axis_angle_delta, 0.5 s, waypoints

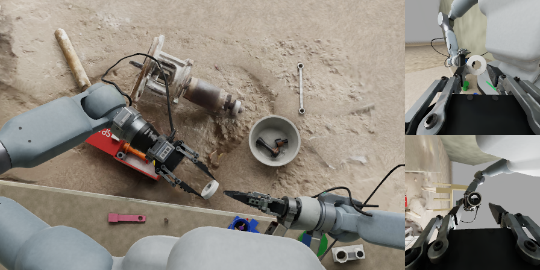R 194 -9 512, 7 95 31, -18 -29 94, 63. L 203 50 526, -50 -86 -4, -86 50 -2, 45. Camera 100 44 1551, 21 3 -98, 14 -99 0

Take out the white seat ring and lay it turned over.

right position: 0.3 4.1 1.2; rotation: 0.77 -0.64 -0.05 0.5; gripper: 6.1
left position: 0.0 0.0 0.1; rotation: -0.99 -0.08 -0.11 0.1; gripper: 0.0
